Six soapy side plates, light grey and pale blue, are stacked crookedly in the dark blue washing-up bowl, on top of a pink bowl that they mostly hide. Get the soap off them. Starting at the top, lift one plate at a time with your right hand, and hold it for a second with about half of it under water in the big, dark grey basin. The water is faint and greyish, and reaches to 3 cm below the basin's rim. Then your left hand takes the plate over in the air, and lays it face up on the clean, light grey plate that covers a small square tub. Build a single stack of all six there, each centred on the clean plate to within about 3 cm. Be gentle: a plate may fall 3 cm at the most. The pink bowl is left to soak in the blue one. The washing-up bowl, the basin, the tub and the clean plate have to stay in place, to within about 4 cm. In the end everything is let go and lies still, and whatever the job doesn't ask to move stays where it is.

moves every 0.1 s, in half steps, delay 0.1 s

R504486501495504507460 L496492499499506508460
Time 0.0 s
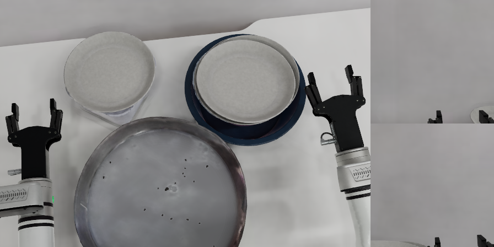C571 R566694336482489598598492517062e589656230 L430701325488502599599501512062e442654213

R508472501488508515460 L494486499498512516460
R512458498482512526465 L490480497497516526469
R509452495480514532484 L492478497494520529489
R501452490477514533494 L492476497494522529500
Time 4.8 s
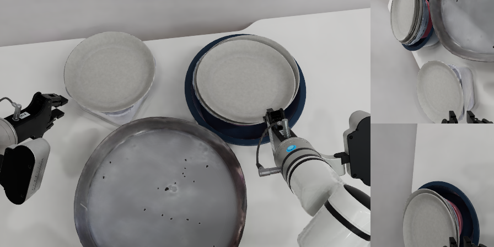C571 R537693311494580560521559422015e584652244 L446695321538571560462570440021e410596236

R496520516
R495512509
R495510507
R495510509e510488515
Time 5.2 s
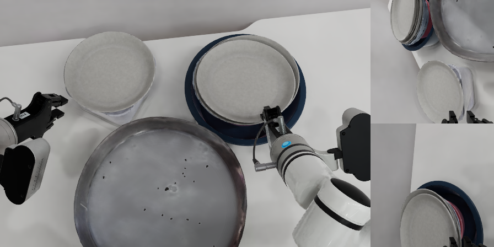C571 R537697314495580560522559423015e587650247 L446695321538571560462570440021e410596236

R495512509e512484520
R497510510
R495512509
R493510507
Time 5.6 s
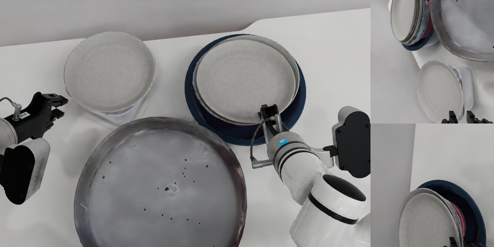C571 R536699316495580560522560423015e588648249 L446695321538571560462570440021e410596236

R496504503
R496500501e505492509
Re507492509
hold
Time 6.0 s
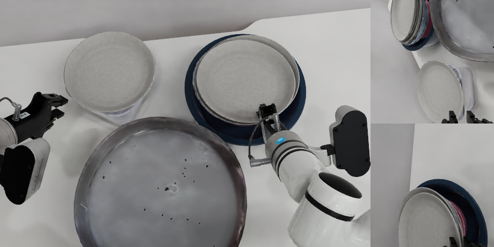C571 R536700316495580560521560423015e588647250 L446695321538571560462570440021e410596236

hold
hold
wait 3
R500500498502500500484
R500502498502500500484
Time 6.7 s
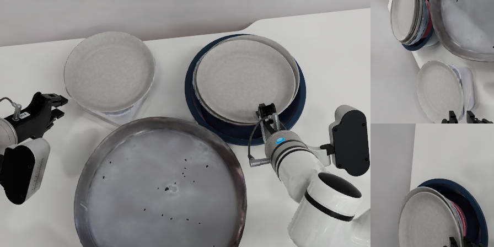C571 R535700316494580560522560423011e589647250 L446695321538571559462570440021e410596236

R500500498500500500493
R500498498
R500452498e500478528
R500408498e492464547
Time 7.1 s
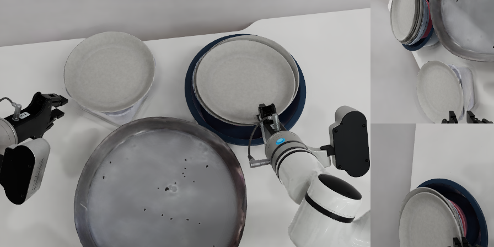C571 R536699315495580560522559423004e589647251 L446695321538571559462570440021e410596236

R499426508
R499474504
hold
hold
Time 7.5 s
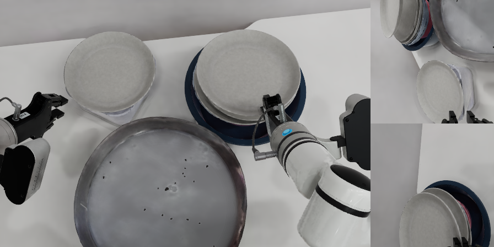C571 R535689316494580560522560423004e587643256 L446695321538571559462570440021e410596236

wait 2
R489478489
R479460475
R459446456486500502496
R451444443471500502496
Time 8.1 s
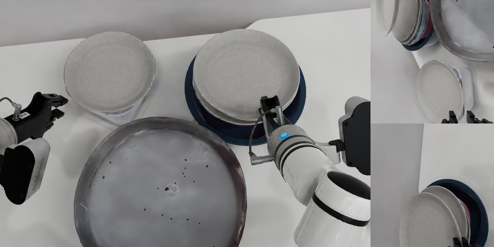C571 R533684312495581559522558422004e583641258 L446695321538571559462570440021e410596236

R445452444471500502496
R453466445476500501496e442446539
R456474448478500501496e455444534
R458476452478498499496
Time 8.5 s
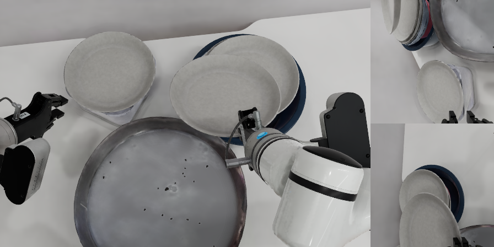C571 R523675300493590543521543412004e569633265 L446695321538571559462570440021e410596236

R454482448478500499496
R453486443478500501496
R453496443478500501496e462464509
R451502445478500501496e468462510
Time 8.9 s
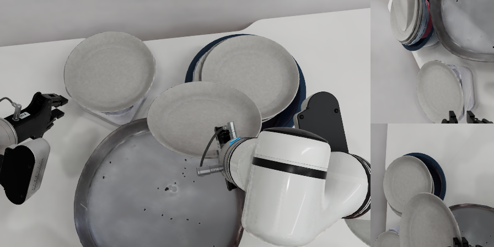C571 R513672290493596528521529407004e559626267 L446695321538571559462570440021e410596236

R452504449478498499496
R452518451476500499496
R452532449474500501496
R456536452474500501496e484486500
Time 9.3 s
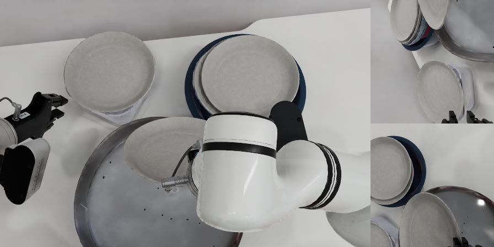C571 R505673281493599514521515403004e553621267 L446695321538571559462570440021e410596236

R465546463478502501496e496488503
R473558478482502500496
R480562481482500500496
R486540484486500500496
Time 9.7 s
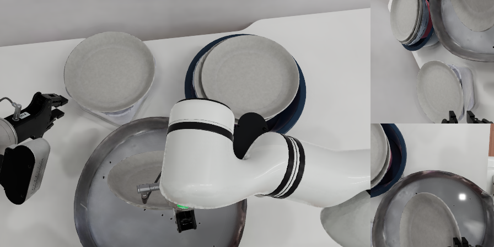C571 R497684273493600497521499402004e550620267 L446695321538571559462570440021e410596236

R495534491494502499496e505498505
R497534496e511498506
R500534498
R500530498
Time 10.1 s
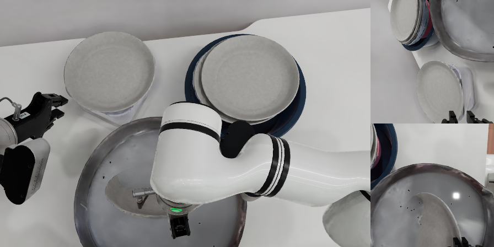C571 R495691271493600493521495402004e550621266 L446695321538571559462570440021e410596236

R498524498
R498520498
R498518498e509492507
R500518498e509488509
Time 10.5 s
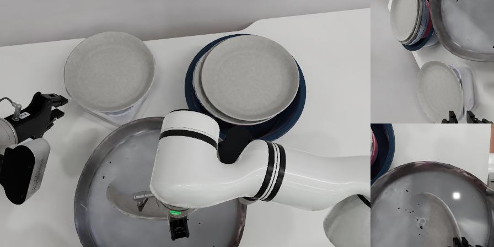C571 R495695270493599493521494402004e551623266 L446695321538571559462570440021e410596236

R502516502
R500514500
R500508498
R500504500
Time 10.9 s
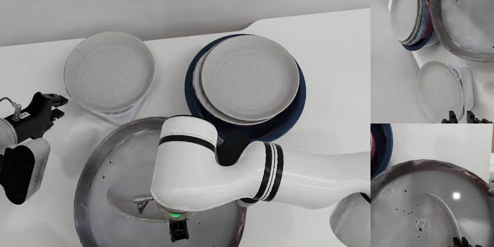C571 R495698270493600493521494402004e551622266 L446695321538571559462570440021e410596236

hold
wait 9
R500474498508502497496
R500446498517504494496
R499428506527504492496 L511494489
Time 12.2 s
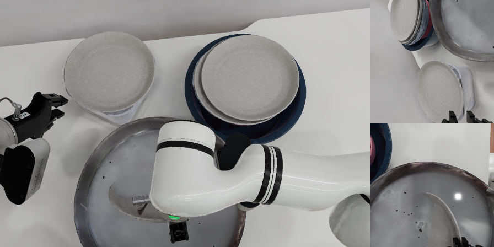C571 R495695270495600496519497402004e550620266 L446695321538571559462570440021e410595236

R502426518532506486496 L521488477
R502438529534506484496e450436493 L535480462
R503452537535508482496e449436485 L538478455
R506468545535508482496 L545474449
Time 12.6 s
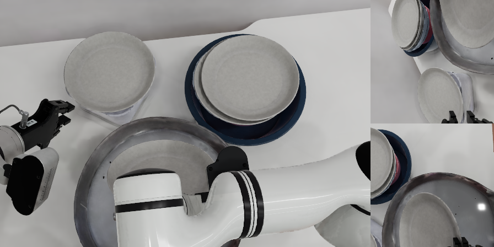C571 R495683274504598518514517403004e542611265 L451692316538571560462570440021e407593232

R506478549535506482496 L545474447
R506490533522504489496 L533484464
R505500537523502491496 L533484464
R507506551530502490496e476490481 L538480457500502502500
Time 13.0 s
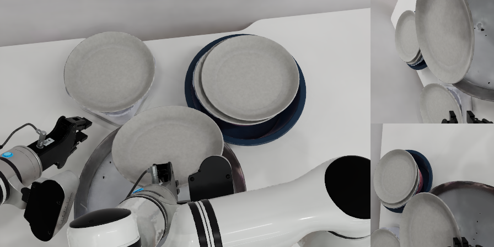C571 R496679282515592537513535407004e535606261 L459688307538571559463570440021e404591226

R503504537523500493496e480484485 L535484464
R503512539525494497496 L535486466
R502524547530490500496 L541484461
R502520531522492501496 L539486467
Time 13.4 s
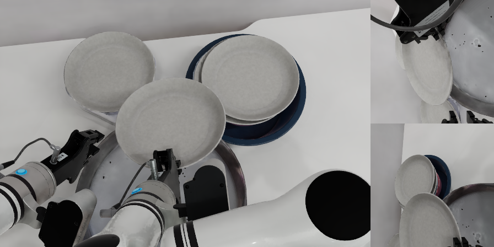C571 R497681291517583554516552416004e533606259 L466685300537571559461570440021e402592223

R501522520519488507496 L536494474e494530487
R499526522520484513496 L535498476e495538489
R502524514515486508496e516502514 L537498477
R501518510513488512496e515494512 L527506493
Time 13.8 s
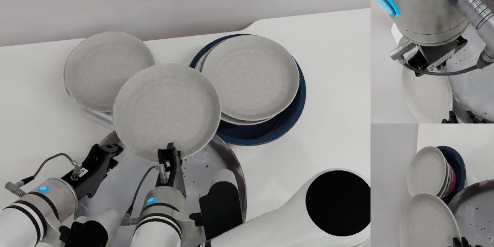C571 R497687295508575566519564425004e536610261 L473683295538571559461570440021e402597221

R497516508512486514496 L524512505
R502514502507490507496 L518510504
R500504502504496503496 L509510509
L504512513
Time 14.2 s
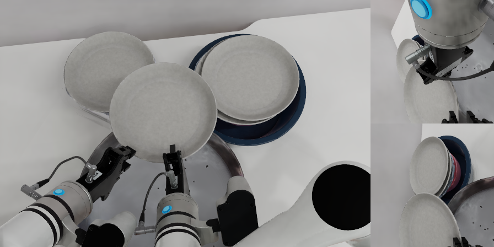C571 R497690296498571571519570431004e539611263 L477685295538571559462570440021e403601223

L506512513
Re492484499 L505512511e504524501
Re492480499 L505512511e502524498
R500496502 L503512510
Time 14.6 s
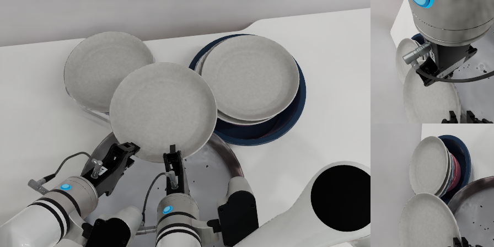C571 R497690296497571571519570431004e538610263 L479687297538571559461570440021e404605224

L503510508
L501506506
L499502504
L500502502
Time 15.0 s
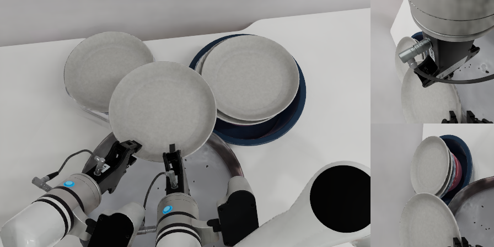C571 R497690297497570571519570431004e538609263 L479689298538571559462570440021e404607225

hold
hold
hold
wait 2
L501504504500502500480
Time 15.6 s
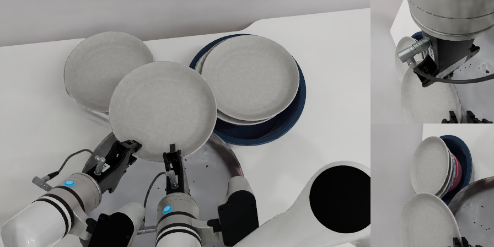C571 R497690297497570571519570431004e538608263 L479689298538571559462570440021e405607225

L505508507500502500480
L505506507500500498489
L502504502
R494498499
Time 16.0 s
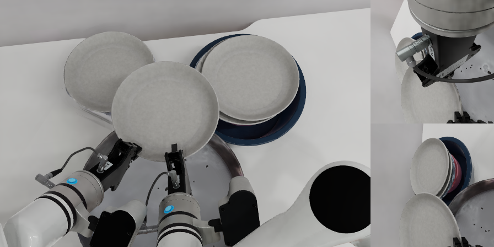C571 R498690297498570571519570431004e538608263 L480690299539571559461571441005e405608226

R494498499
R494498499
R496498499
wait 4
R498500500500500500514 L498502500
R500500502500500500511 L498504500
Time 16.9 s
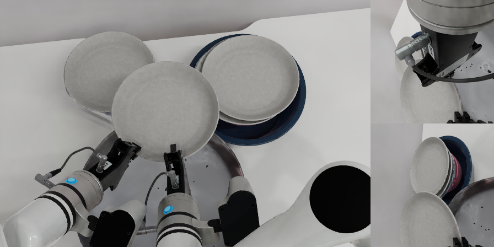C571 R497690296497570571519570431005e538608263 L480690299539571559461571441005e405608226

R502502500497492508508 L484514512
R504504499494486515500 L468524528
R524504501495482507500 L445522547497496504496
R550508507498484498500 L450508554
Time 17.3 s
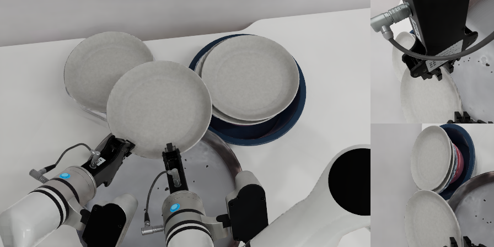C571 R495689297486571569519571432014e543607267 L476693302539572558462570439005e405607227

R549508509499490494500 L459500553500500500496
R559510514499488494500 L457504553498500500496
R568508519499482496500 L454504556498500500496
R578512520499484494500 L452502558498498500496
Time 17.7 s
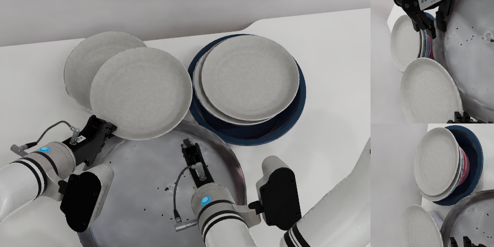C571 R503689299479571567527571435014e554604273 L467695312539573556462568438005e409599234

R576512522499484494500 L454506554
R577512526497482494500 L456510557498500500496
R581512527497484494500 L459514553
R579512529499486494500 L463524548498502500496
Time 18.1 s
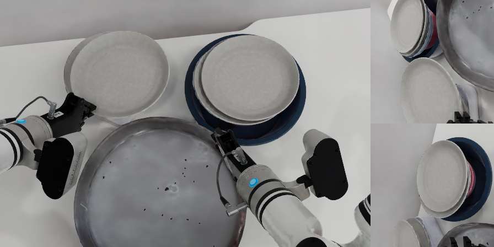C571 R516689304471571564537570439014e571598277 L458698322538574555464567435005e418594244

R579516529499484494500 L468538540494500499496
R577516530499486494500 L471542537494500501496
R579516531497486494500 L487520522
R578516535499484494500e594476472 L497504508
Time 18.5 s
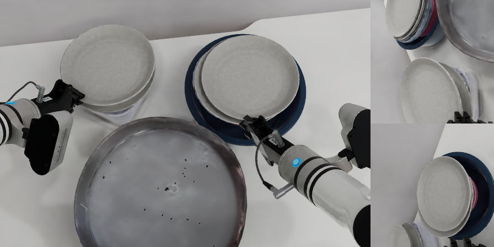C571 R528691309464572559547569445014e589592276 L452705330538576553465565432005e426600251

R578516537499486494500e587482469
R576518536497484496500
R568516537499482496500
R566516535499486494500
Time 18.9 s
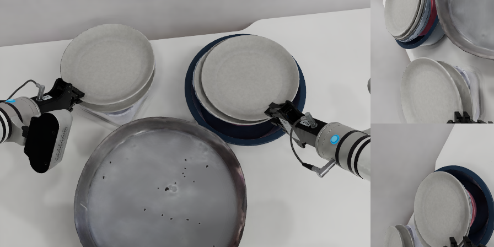C571 R538692315458573554555568451014e604588271 L451705330538576553465565433005e427602251

R546512520499490496500
R536512521
R530518520498498500500
R528516520498498498500
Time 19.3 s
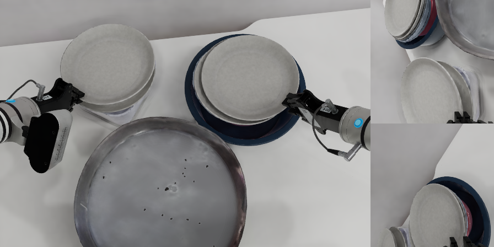C571 R547694321455574550561566457014e612589266 L451705330539576553465565433005e427602251

R526514516
R521512511498500500500
R519514509
R519512509498500500500
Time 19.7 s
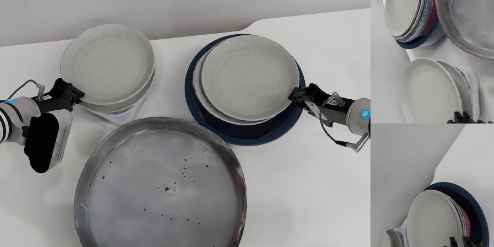C571 R550696324454574548563566459014e615592264 L451705330539576553465565433005e427602251

R517512510
R517512510
R512510504
R510506501
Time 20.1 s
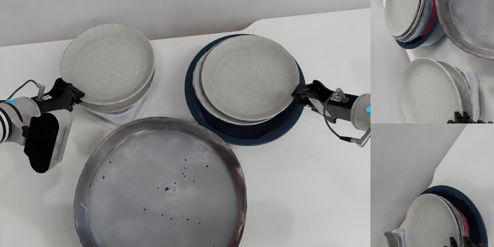C571 R552697326453574548563566459014e617594263 L451705330539576553465565433005e427602251

R508506499
R508506501
R508506499
R508506499
R506504499
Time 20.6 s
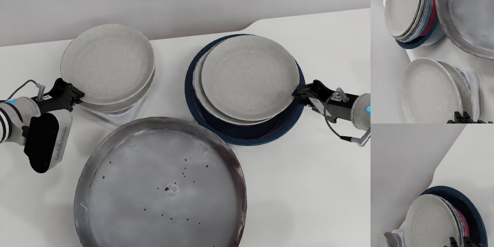C571 R552698326454575548563566459014e617595263 L451705330539576553465565433005e427602251

R504502501
hold
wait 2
R494508501498498500500 L500510500502498500496
R488516502 L500518500502496502496
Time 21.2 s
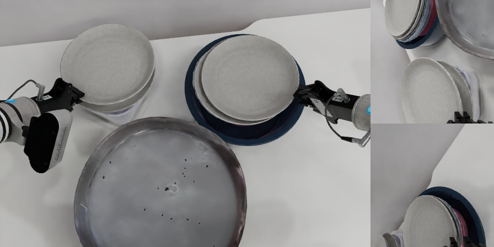C571 R553698326454575548563566458014e617595263 L451705330539576553465565433005e427602251

R486512502 L503518496
R488508502 L507512495500498502496
R491508507 L503512496502496502496
R489510507 L503512496
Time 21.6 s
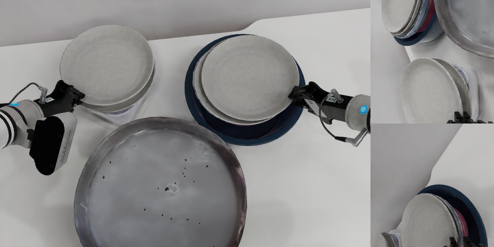C571 R551701326454575547563565458014e615597264 L451708330536576555465565433005e426603251

R489510505 L500512498500496502496
R489512505 L502512498
R491510505 L504512497500498500496
R496504503 L504508497
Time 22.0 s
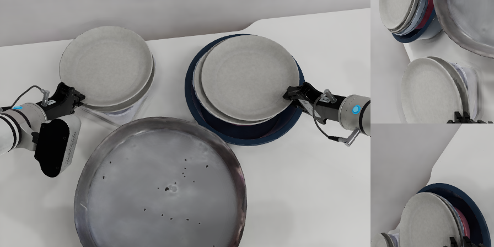C571 R549703327454575547563565458014e614599266 L451709330533576556466565432005e426604250

L504504497
L504502497
L503502496
hold
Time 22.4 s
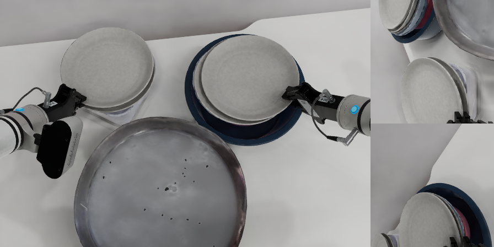C571 R549704327454575547563565458014e613600266 L451710330533575556467565432005e425605250

hold
R500500500500500500485 L500500498500500500514
R500500498500500500485 L500498498500500500507
R500500498500500500494 L490482487500500500505
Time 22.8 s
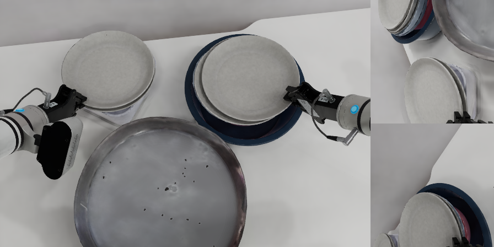C571 R549704327454575547563565458006e613599266 L451710330534576556467565432009e425604249

R500498498500500500495 L483466476
R502452500500500500495 L475428473
R502408500500500500495 L478400469
R499428506 L488428486
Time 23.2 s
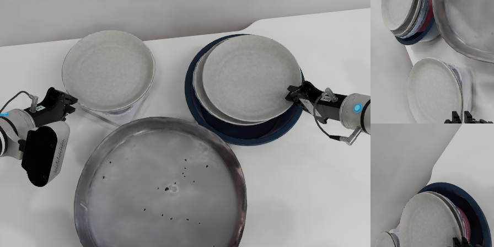C571 R549701326454576546563565457005e613597266 L448703326534576556467565432012e420597247

R500478498 L497478494
R503504492 L503502494
hold
hold
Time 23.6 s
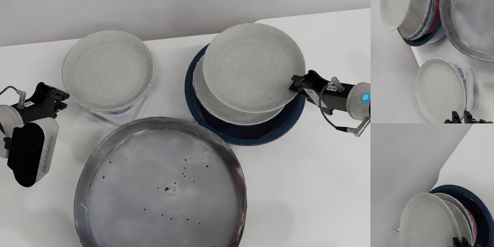C571 R549692327454575547564565458005e612587266 L447694324534575556467566432012e418588244

hold
R485490480495500495495
R469480462489500490495
R454470454489498489495
R458472452489500489495
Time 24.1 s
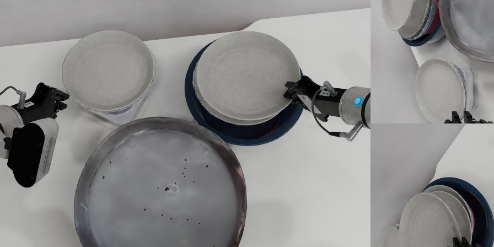C571 R545689322457579543565560454005e605579268 L447694324534575556467565432012e418588244

R458474450489498489495
R456476450489498489495
R454476450489498489495
R453476445487498488495
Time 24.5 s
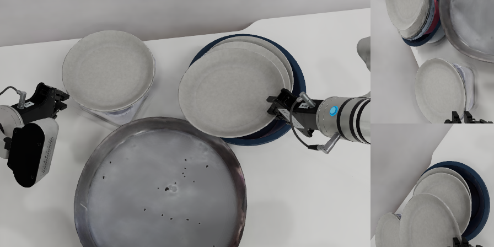C571 R536684312463586536569551450005e588566269 L447694324534575556467565432012e418588244

R474486468493498493495
R472488468493498493495
R465488457489500489495
R447480447487496488495
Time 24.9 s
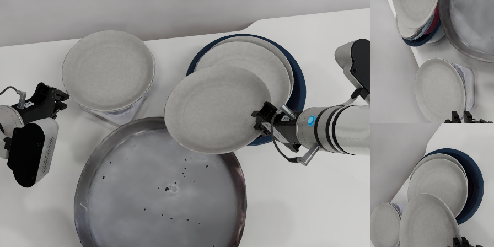C571 R529681304468590530572543446005e573558265 L447694324534575556467565432012e418588244

R472488470493498493495
R471492472493498491495
R463494459489500489495
R444490448488496486495
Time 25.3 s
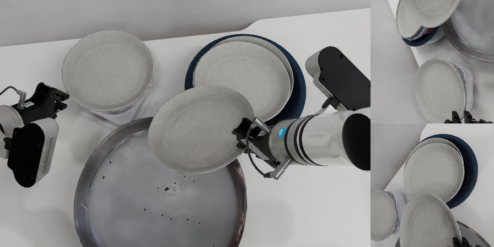C571 R522679296474594523575534443005e559553258 L447694324534575556467565432012e418588244

R471494472493498491495
R469502474491498491495
R461510461485500488495
R444512450484498486495
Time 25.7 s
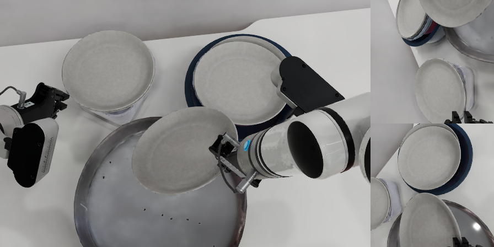C571 R514679288481597514577524441005e546554251 L447694324534575556467565432012e418588244

R451528459484498484495
R456542468484496484495
R463546473484498484495
R478530483489500490495
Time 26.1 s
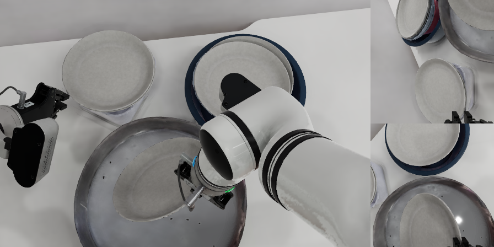C571 R504685279492600502579508439005e533562247 L447694324534575556467565432012e418588244

R489530494493498493495e488540517
R494534499493500493495
R492534497493498493495
R494528499495498495495
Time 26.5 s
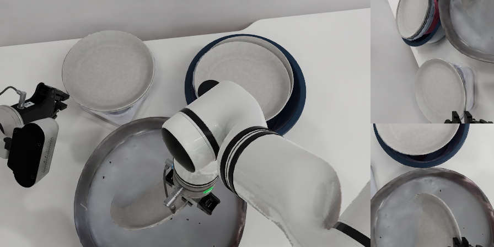C571 R501691278497600496579500439005e529572250 L447694324534575556467565432012e418588244

R498522502
R500518500497500496495
R498516500
R498516502498500498495
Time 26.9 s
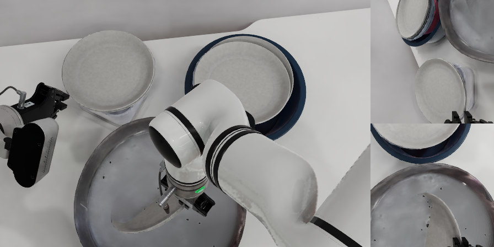C571 R500696277500600493579496439005e528578251 L447694324534575556467565432012e418588244

R500514502496500497495
R500514502
R500510502
R502504500
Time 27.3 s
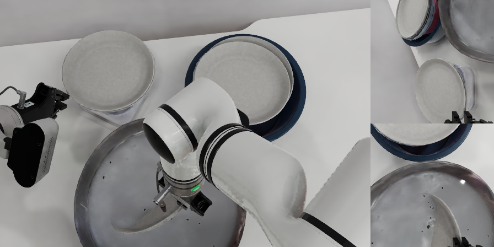C571 R500698277501600491579494439005e527582252 L447694324534575556467565432012e418588244

hold
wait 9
R502472498507500505495 L500500500500500500508
R506446497513500510495 L500500500500500500508
R504426501520500519495 L508478487502500500506
